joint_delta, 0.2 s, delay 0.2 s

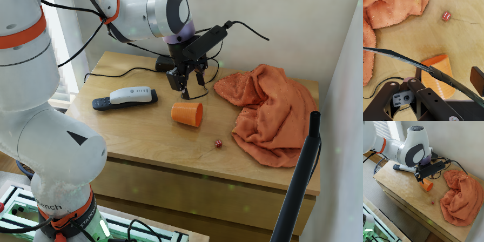R joints -13 2 -1 -141 -25 141 -62, 451 -154 149, -5 -27 -96, -92 38 -6, 68. Camera -369 -380 876, 67 22 -71, 30 -95 0

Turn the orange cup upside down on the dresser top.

R636654559582186325774521
